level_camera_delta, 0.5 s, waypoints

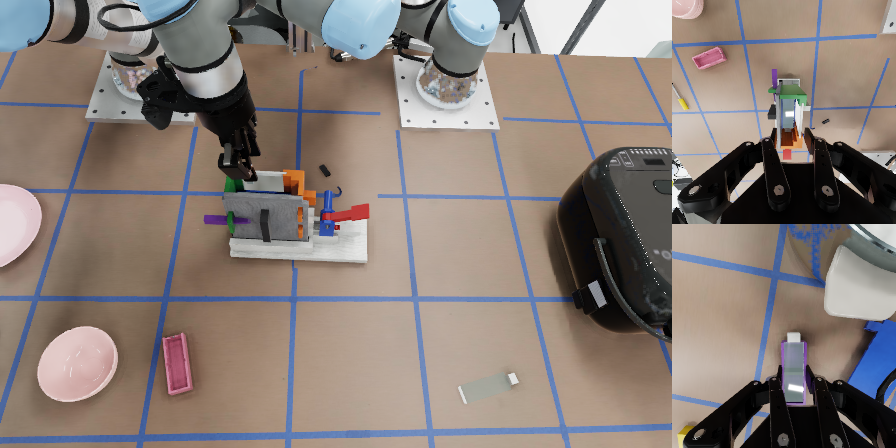R -612 799 77, 0 100 -1, -23 1 97, 36. L -97 563 405, 16 99 0, 3 0 100, 46. Camera 823, 6 88 47, 100 -7 0

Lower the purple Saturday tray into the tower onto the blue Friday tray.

R538432525502476500464 L576489538500500506501
